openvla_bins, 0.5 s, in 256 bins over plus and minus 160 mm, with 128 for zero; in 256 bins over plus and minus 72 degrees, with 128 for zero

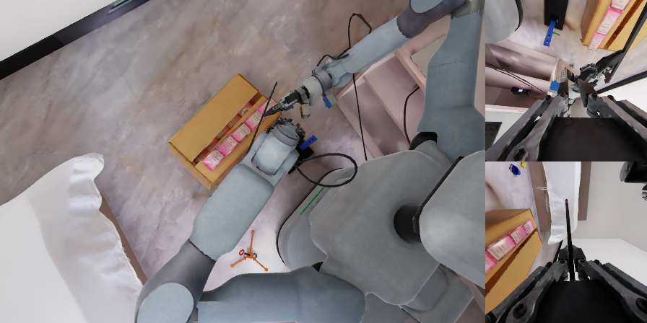R 85 -168 857, -87 49 0, -3 -6 -100, 9. L 168 -127 782, 34 -37 86, -84 -54 10, 18. Camera 1285, 0 -13 -99

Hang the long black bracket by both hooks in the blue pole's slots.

128 128 128 128 128 128 0 105 78 136 123 122 115 46
